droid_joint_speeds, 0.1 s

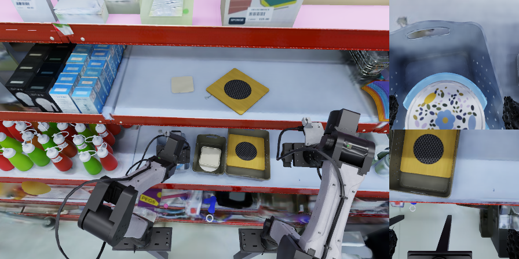R joints -22 64 91 -93 -10 -20, 192 -275 310, 42 1 -91, -1 -100 -2, 94. L joints -24 80 35 -3 -16 -17, 336 128 86, 70 -2 -71, -3 -100 0, 88. Camera -134 39 930, 56 1 -83, 1 -100 0

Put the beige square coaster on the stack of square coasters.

[0.00, 0.00, 0.00, 0.00, 0.00, 0.00, 0.00, -0.29, -0.80, 0.10, -0.96, -0.18, -0.26, 0.07]
